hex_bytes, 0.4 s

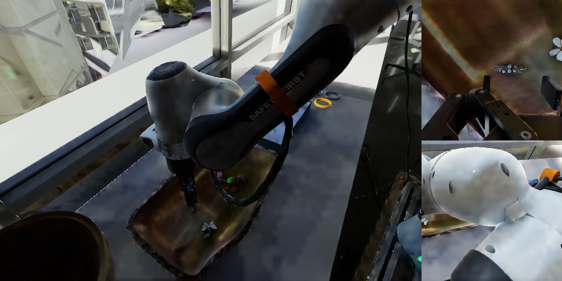R -79 497 360, 0 100 1, 27 0 -96, 63. Camera 574, -3 66 75, 100 4 0

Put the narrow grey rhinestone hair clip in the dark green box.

7F87FD91D7EC8028504B5
